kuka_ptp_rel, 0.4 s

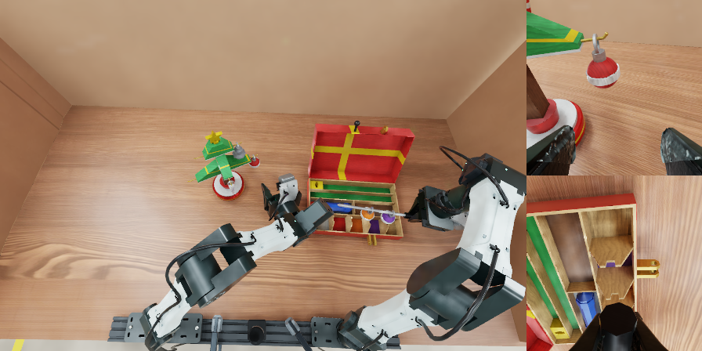R joints -34 108 101 -88 -10 63, 289 -416 166, 4 22 -97, -99 14 0, 17. L joints -55 128 82 -11 -74 -48, 400 -33 114, 87 44 -21, 42 -90 -15, 48. Camera 54 -19 862, 45 2 -89, 3 -100 -1

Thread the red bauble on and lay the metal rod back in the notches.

R: PTP_REL {A1 0.18, A2 -0.03, A3 -0.07, A4 0.01, A5 -0.04, A6 0.21}
R: GRIP(13.2)
L: PTP_REL {A1 4.35, A2 3.77, A3 5.66, A4 -2.76, A5 0.18, A6 -1.43}
L: GRIP(54.7)
